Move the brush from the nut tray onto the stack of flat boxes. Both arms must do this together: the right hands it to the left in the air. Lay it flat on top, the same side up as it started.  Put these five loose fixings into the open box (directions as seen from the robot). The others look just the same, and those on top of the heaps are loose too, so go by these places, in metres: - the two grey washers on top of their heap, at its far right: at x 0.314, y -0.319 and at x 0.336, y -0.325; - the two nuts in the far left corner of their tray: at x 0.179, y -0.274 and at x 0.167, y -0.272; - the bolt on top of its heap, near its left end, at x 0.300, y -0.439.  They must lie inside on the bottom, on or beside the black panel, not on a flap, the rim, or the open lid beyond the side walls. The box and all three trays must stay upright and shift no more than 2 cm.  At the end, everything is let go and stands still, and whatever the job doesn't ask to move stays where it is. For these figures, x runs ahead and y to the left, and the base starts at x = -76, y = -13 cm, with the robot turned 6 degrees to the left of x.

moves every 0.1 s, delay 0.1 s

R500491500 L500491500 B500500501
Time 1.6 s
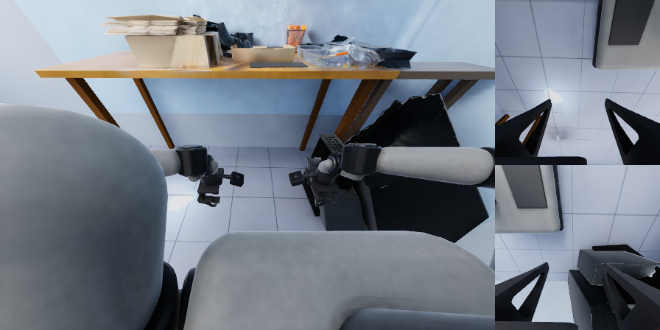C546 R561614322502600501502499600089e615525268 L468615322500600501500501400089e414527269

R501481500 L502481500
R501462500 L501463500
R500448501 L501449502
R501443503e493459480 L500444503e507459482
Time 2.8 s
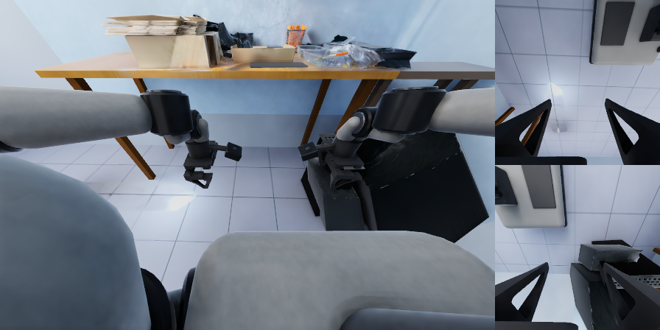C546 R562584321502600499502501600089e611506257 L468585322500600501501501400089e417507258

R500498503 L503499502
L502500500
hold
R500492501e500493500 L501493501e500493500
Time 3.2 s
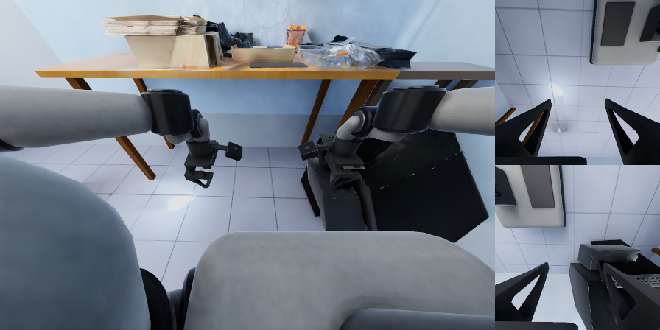C546 R562584321502600500502500600089e611506257 L468585322500600501500501400089e417507258

R500485500e500486500 L501486501e500486501
R500481500e501481501 L500482500e499481501
R500481498e501478502 L500480498e498478502
R500480498e502477503 L500479499e498477503
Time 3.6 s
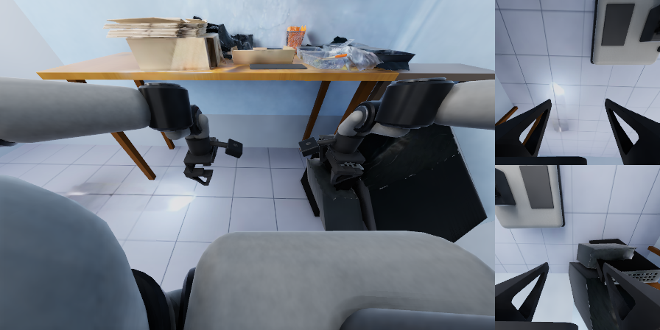C546 R562581323502600502502498600089e611504257 L469582323500600502500502400089e418505258

R500480497e503475504 L500479498e497475504
R501480497e502476503 L499478499e498475503
R500478498e501476502 L499477498e499476502
R500478499e502477502 L500478499e498477502
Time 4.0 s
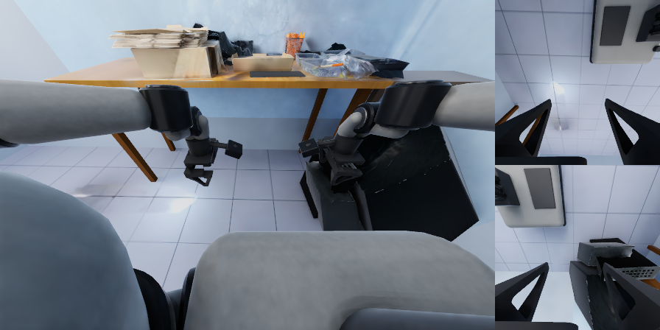C546 R561582323502600501502499600089e611505257 L468583323500600502500502400089e417506258

R500479497e502476503 L500479498e498476503
R500480497e502476502 L500478498e498476502
R500479498e502476503 L499478500e498477502
R500480497e502476503 L499479498e498476503
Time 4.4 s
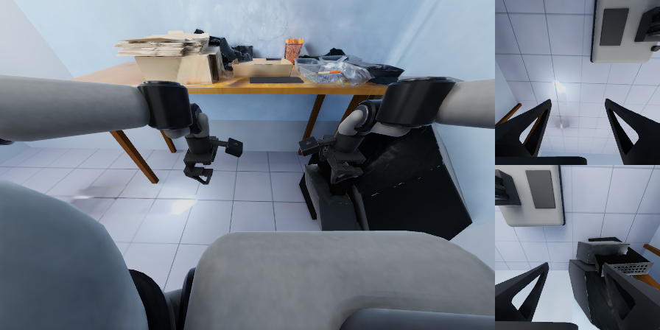C546 R562581324502600502502498600089e611505257 L469583324500600502500502400089e418506258

R500480496e502476503 L499478499e498476502
R500479498e502476503 L500478499e498476503
R500479498e503475504 L499479498e497476504
R500479497e502476503 L499479498e498476503
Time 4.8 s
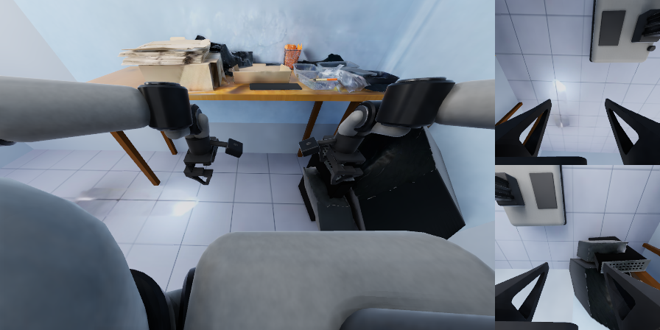C546 R562581321502600501500499600089e612505256 L469582320500600502501502400089e419506254

R500479498e502476502 L499478498e499476501
R500479499e502477502 L500479498e499477502
R500479497e502476503 L499479498e498476503
R500480497e502476502 L498479498e498476502
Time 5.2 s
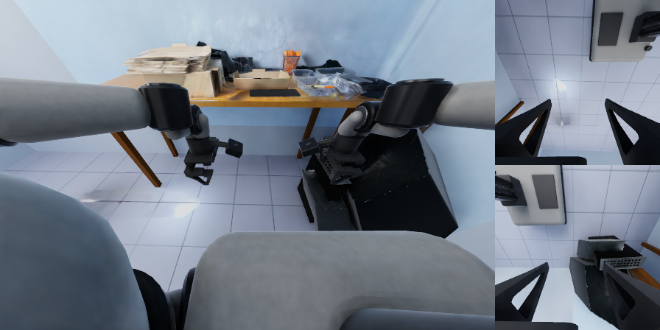C546 R562582322502600501502499600089e611506256 L469583321500600502500502400089e418507256

R500479498e502477503 L500479498e498477502
R500480497e502476504 L500479498e498476503
R500480497e502476503 L499479498e498476502
R500479498e502476503 L499479499e498476503
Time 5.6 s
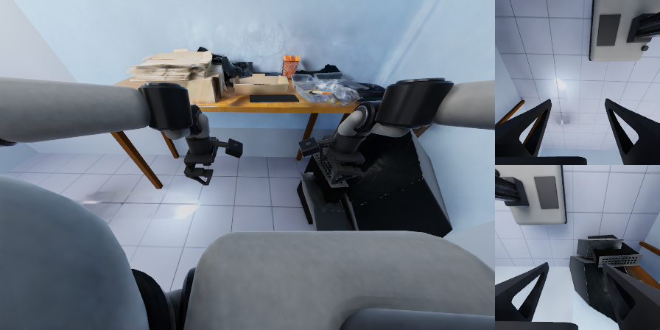C545 R561581324502600502502498600089e610504258 L468582324500600503500503400089e417505259

R500479498e503475504 L500479498e497475504
R500480497e502476503 L499479498e498476503
R500478498e501476502 L499478498e498476502
R500479498e502477502 L500478499e498477502
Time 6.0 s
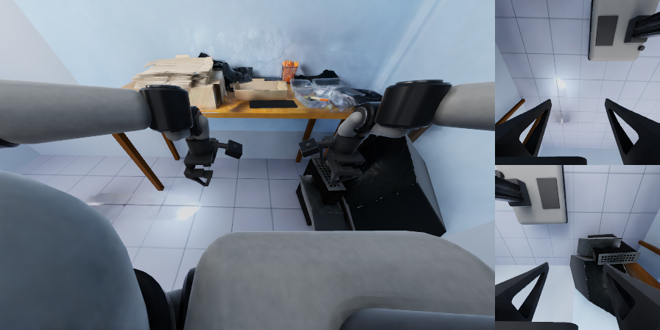C546 R563579320502600501503499600089e611502254 L470580321500600502499502400089e418503257

R500479497e502476503 L500478498e498476503
R500479497e502476502 L499478498e498476502
R499479498e502477503 L499479499e498477502
R500479497e502476504 L499479498e498476503
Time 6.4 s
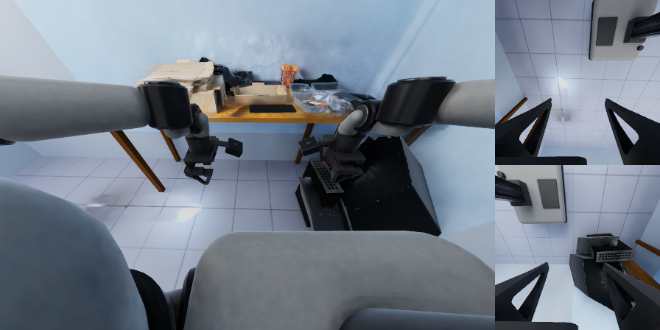C546 R564581321502600502502498600089e613505255 L471582322500600502500502400089e420506256

R500479497e502476503 L499478498e498476502
R500479498e502476503 L500478499e498476503
R500480497e502475504 L499479497e498475504
R500480497e502475504 L499479498e498475503
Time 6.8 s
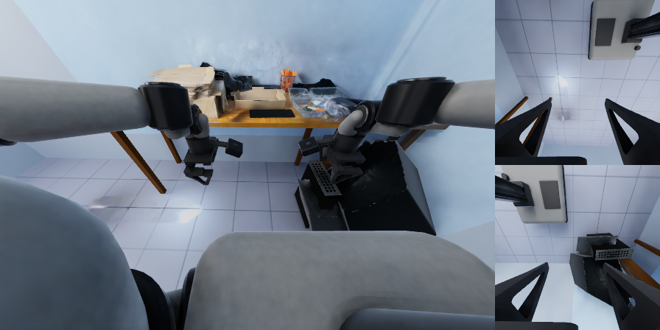C546 R562580320502600502501498600089e612504254 L469581320500600502500502400089e418505254

R500479498e502476504 L500479499e498476503
R500479498e503475505 L499479498e497475504
R501479497e503475504 L500479498e497476504
R500479497e502476502 L499478498e498476502
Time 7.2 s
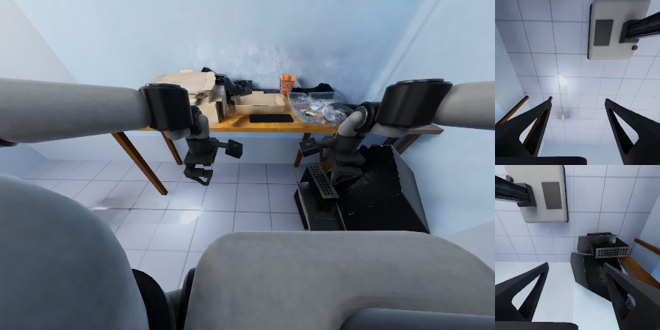C545 R564582322502600501501499600089e614505257 L471583321500600502501502400089e421506256

R500479499e502477503 L499479499e498477502
R499479497e502476504 L499479498e498476503
R499479496e502476503 L499478498e498476502
R500479498e502476503 L499478499e498476503
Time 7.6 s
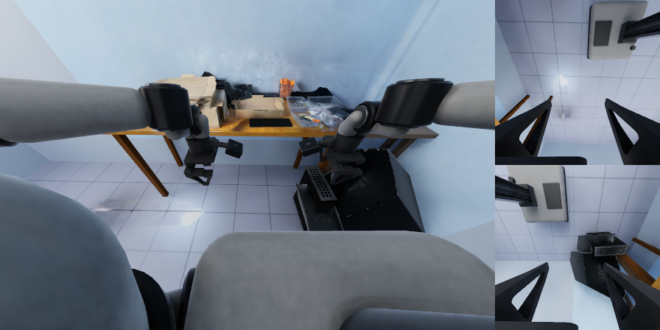C546 R562579324502600502500498600089e613503259 L469581322500600502501502400089e419504256

R500479497e502475504 L499479498e497475503
R500480496e502475503 L499479498e498476503
R500479498e503476504 L500479498e498476503
R500480497e503475505 L499479498e497475504
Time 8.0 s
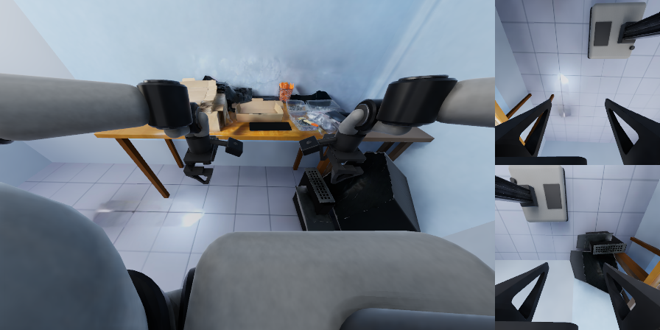C546 R564580320502600502502498600089e613503254 L471581320500600503500503400089e420504255

R500480497e502475504 L499479498e498475503
R499479497e502476502 L499478498e498476502
R499479498e502477503 L500478499e498477502
R500479497e503476503 L499479498e497476503
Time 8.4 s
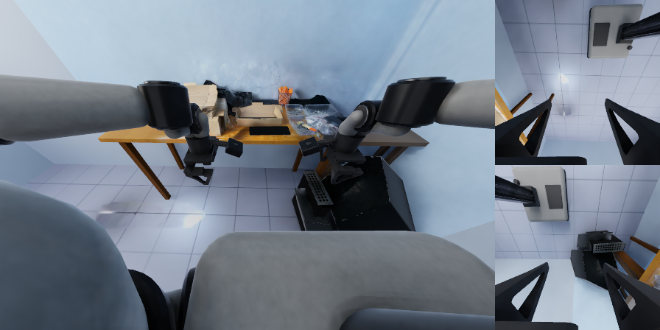C546 R562582319502600501502499600089e611505253 L469583319500600502500502400089e418506254

R500478498e502476502 L499478499e498476502
R500479499e502476503 L499478499e498476503
R500481497e503477504 L499480498e497477503
R500489496e502485503 L499488498e498484503
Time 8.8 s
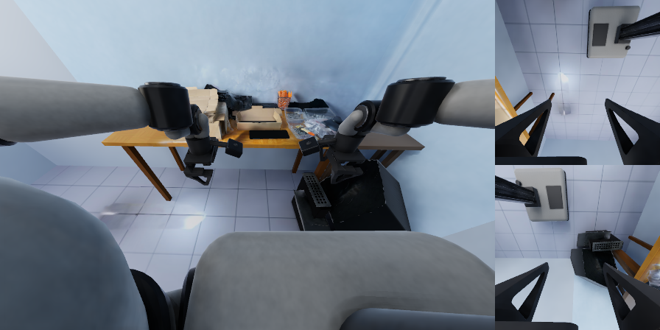C547 R564584319502600502502498600089e613508253 L471585319500600502500502400089e420509254

R500495497e502492503 L499495499e498492503
R499499497e503495504 L499499498e497495504
R499500496e503495504 L500500497e497496504
R500500496e503495504 L500500498e497496504
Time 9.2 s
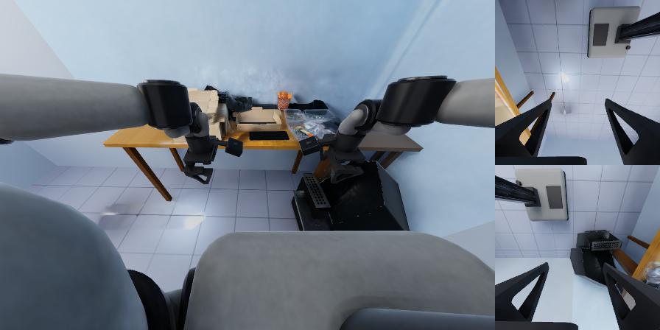C547 R558578320502600502502498600089e608502254 L465579320500600503500503400089e415502254

R500500497e503496504 L500500498e497496504
R500500498e503496504 L500500498e497496504
Re503496505 L500500498e497496504
Re503496504 Le497496504
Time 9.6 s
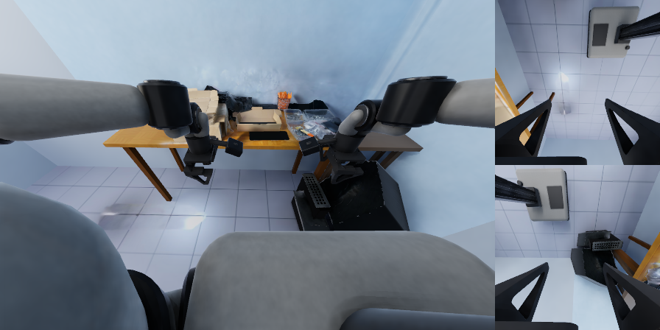C547 R558578320502600501501499600089e608501254 L465579320500600502500502400089e415502254

Re503496504 Le497496504
Re503496505 Le497496504
B505499500
B510499500
B515498500
B518498500
B519497500
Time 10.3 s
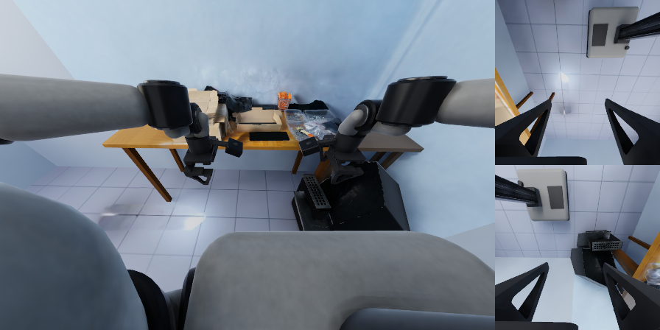C547 R558578320502600501501499600089e608501254 L466579320500600502500502400089e415502255

B519497500
B519497500
B519497500
B519497500
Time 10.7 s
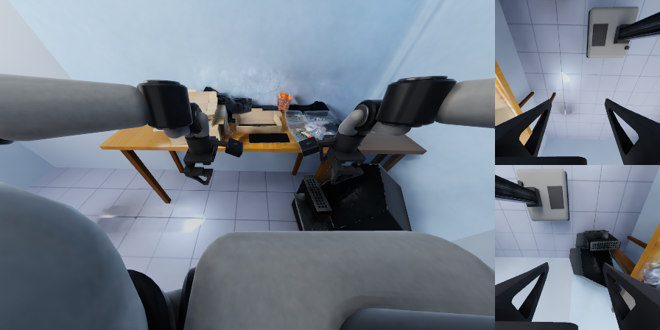C546 R566584322502600501501499600089e615507257 L473585322500600502501502400089e422508256

B519496500
B519496500
B519496500
B520497500
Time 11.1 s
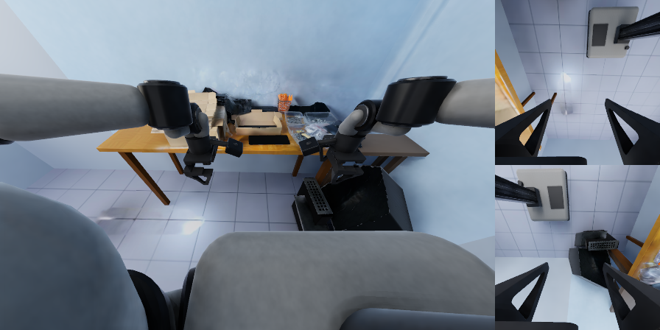C546 R562583323502600501501499600089e612506257 L469584322500600502501502400089e419507257

B520497500
B520497500
B519497500
B519497500
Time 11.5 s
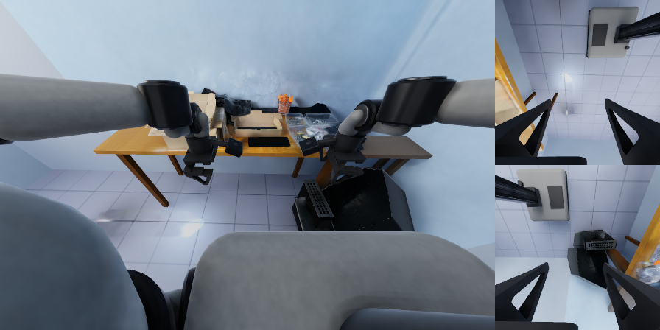C545 R563585319502600501500499600089e613509254 L470586318500600502501502400089e420510252

B519497500
B519497500
B519497500
B519497500
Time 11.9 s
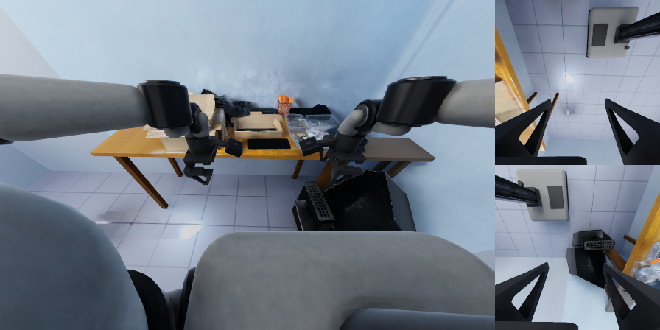C546 R562581321502600501502499600089e611505255 L469582322500600502500502400089e418506256

B519497500
B519497500
B519497500
B519496500
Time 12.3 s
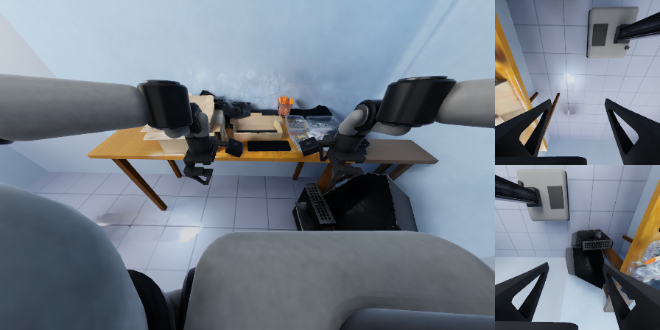C546 R564583322502600501501499600089e613507256 L471584322500600502500502400089e420508257

B519496500
B519496500
B519497500
B519497500
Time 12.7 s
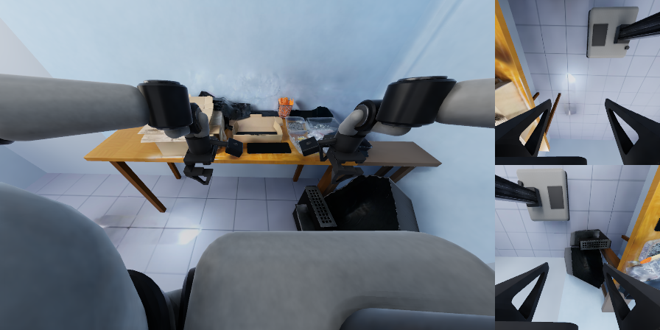C546 R560585321502600501502499600089e609509255 L467586321500600502500502400089e417509256

B519497500
B520497500
B520497500
B520497500
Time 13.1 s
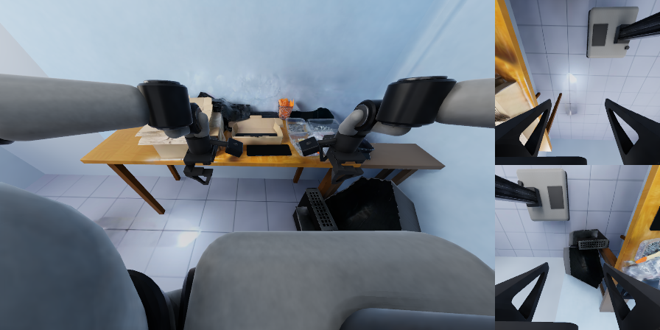C546 R560586324502600501502499600089e609509259 L467587325500600502500502400089e417510259

B519497500
B519497500
B519497500
B519497500
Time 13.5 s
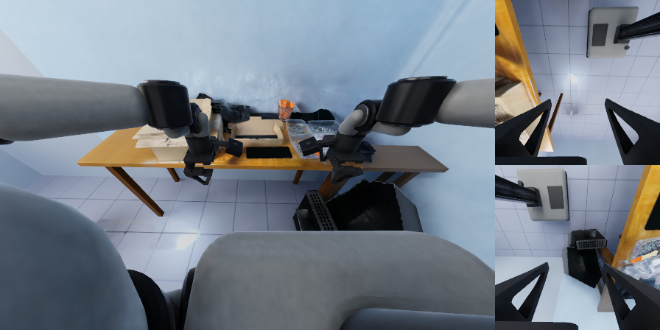C546 R562582322502600501501499600089e612506256 L469583322500600502500502400089e419507256

B519497500
B519497500
B519496500
B519496500
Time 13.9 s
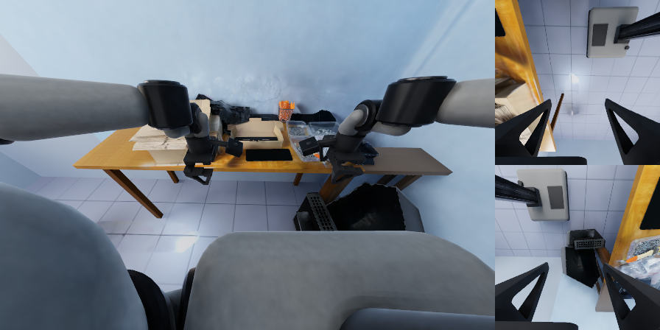C546 R561585323502600501501499600089e610508257 L468586323500600502500502400089e417509258

B519496500
B519497500
B519497500
B519497500
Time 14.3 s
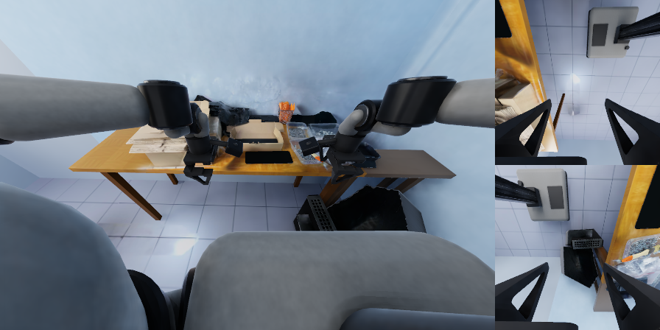C546 R563582322502600501500499600089e613505257 L470582321500600502502502400089e421506255

B519497500
B519497500
B520497500
B520497500
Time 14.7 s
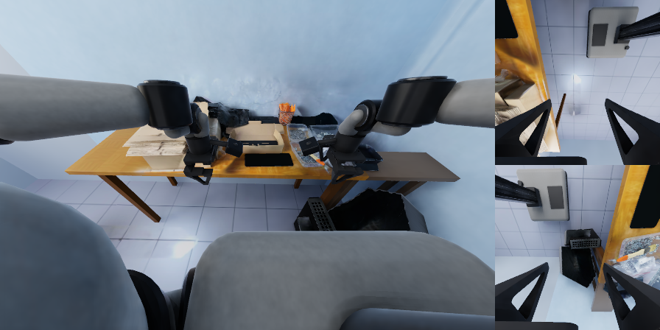C545 R562582323502600501501499600089e612505257 L469582323500600502500502400089e419506257

B520497500
B519497500
B519497500
B519497500
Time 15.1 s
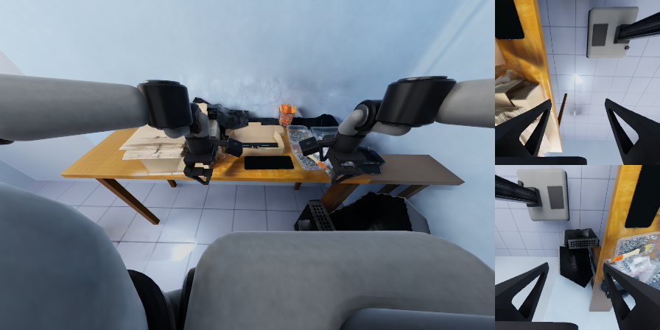C546 R560582323502600501503499600089e609506257 L468583324500600502499502400089e416507259

B519497500
B519496500
B519496500
B519496500
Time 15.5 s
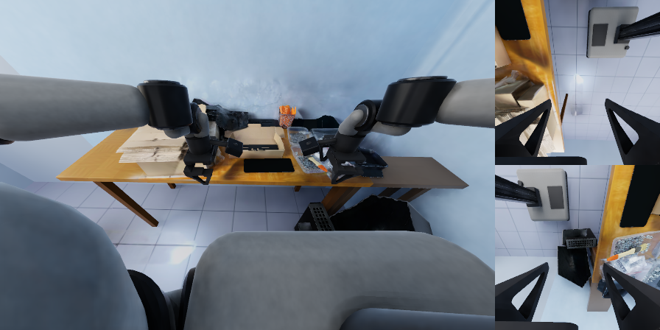C545 R564580320502600501502499600089e612503254 L471581321500600502499502400089e419504256

B519497500
B519497500
B519497500
B519497500
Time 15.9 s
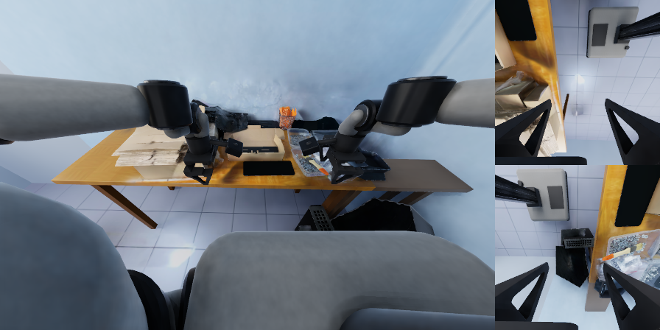C546 R566580323502600501501499600089e615504257 L473581323500600502500502400089e422505257

B519497500
B519497500
B519497500
B519497500
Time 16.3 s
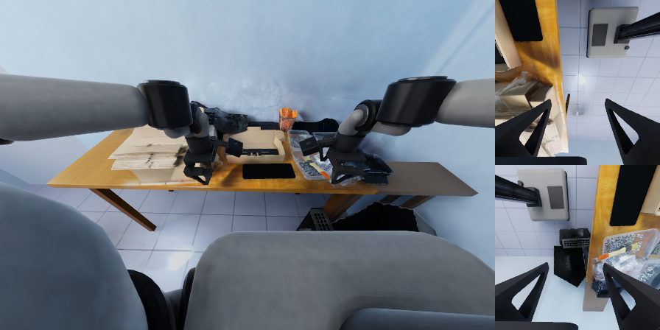C546 R563581321502600501501499600089e612505256 L470582321500600502501502400089e419506256

B520497500
B520497500
B520497500
B519497500
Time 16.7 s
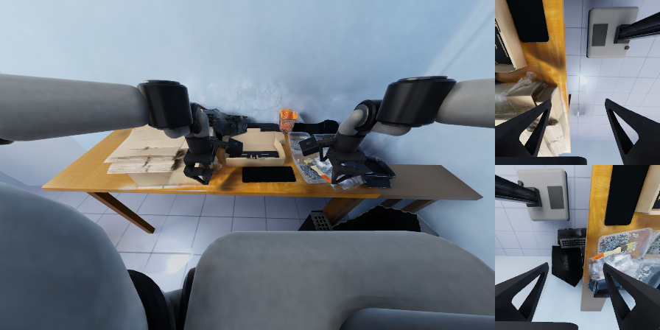C546 R564579318502600501501499600089e614502252 L471580318500600502500502400089e421503252

B519496500
B519496500
B519496500
B519497500
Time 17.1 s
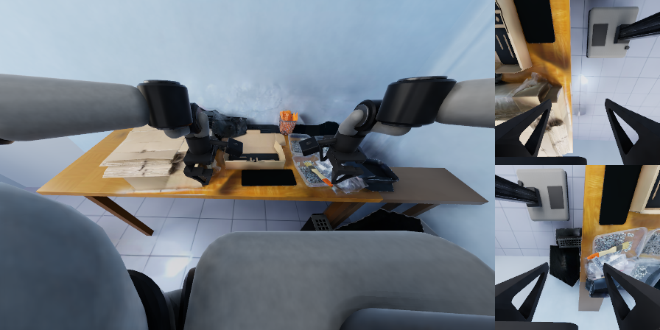C546 R562581323502600501501499600089e612504257 L469582323500600502500502400089e419505258

B519497500
B519497500
B519497500
B519497500
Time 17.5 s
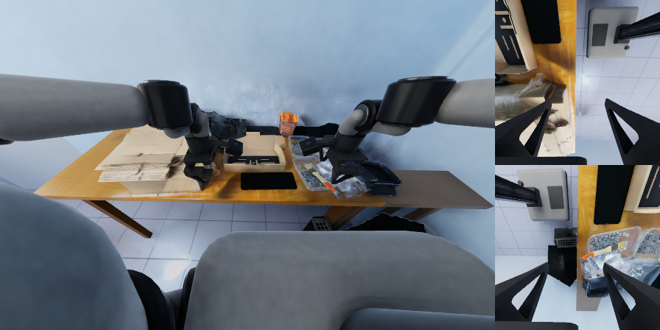C546 R563584322502600501502499600089e612508256 L470585323500600502500502400089e419509258

B519497500
B519497500
B519497500
B519497500
